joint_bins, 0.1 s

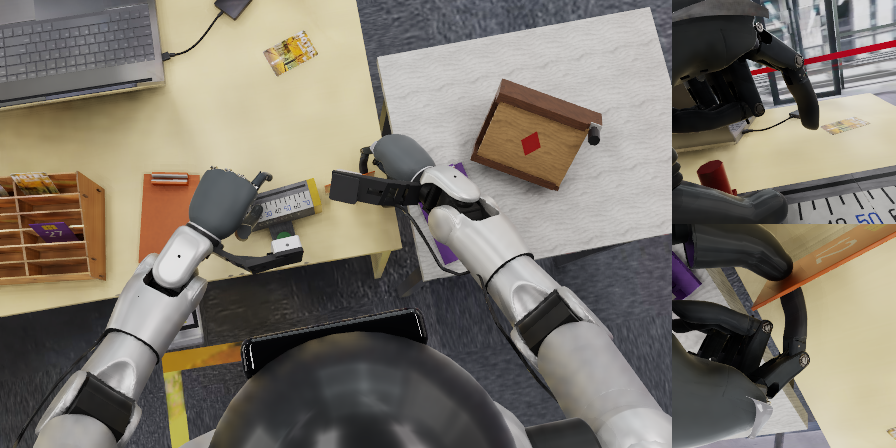R joints -27 -10 36 -52 34 5 -2, 420 -126 38, -3 50 -87, 100 7 1, 0, tips 49 122 88, 41 127 115, 16 103 60, 2 115 66, -20 114 63. L joints -29 4 -48 -48 -66 26 -8, 413 43 98, 38 -33 -87, -70 51 -50, 46, tips 57 -102 112, 46 -161 112, 21 -111 51, 1 -118 56, -19 -119 55. Camera 153 -28 1260, 16 -3 -99, -19 -98 0

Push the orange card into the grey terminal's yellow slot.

128 128 128 128 128 128 128 0 128 128 128 128 128 128 128 128 128 128 128 128 128 128 128 127 127 128 131 128 131 127 135 128 128 128 128 128 128 128 128 128 128 128 128 128 128 128
